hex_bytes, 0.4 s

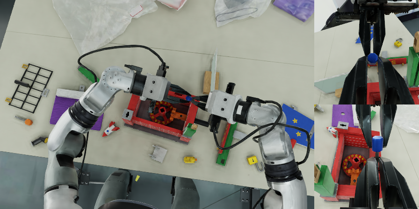R 93 640 169, -81 47 35, 27 -23 93, 3. L 67 625 173, 95 27 -19, -26 25 -93, 10. Camera 837, 0 97 24, 100 0 0

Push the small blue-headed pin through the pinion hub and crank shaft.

800800800800800800CDD7E48038077F67F17D1FFF
